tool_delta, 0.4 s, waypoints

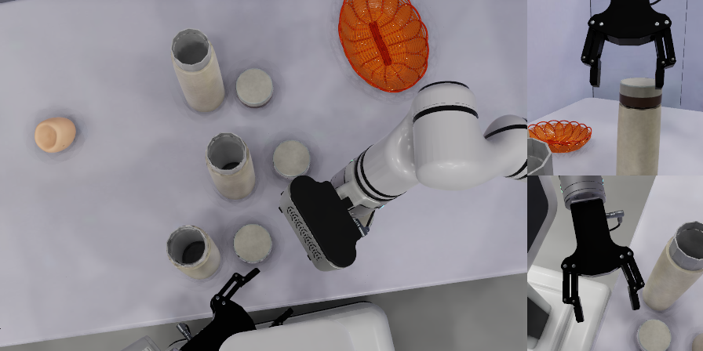R 49 969 85, -35 92 -19, -51 -1 86, 63. L 5 1045 2, 74 26 62, 64 0 -77, 63. Camera 1214, 0 99 16, 100 0 0

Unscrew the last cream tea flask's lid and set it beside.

R421471433479514544501 L518485567499500503501
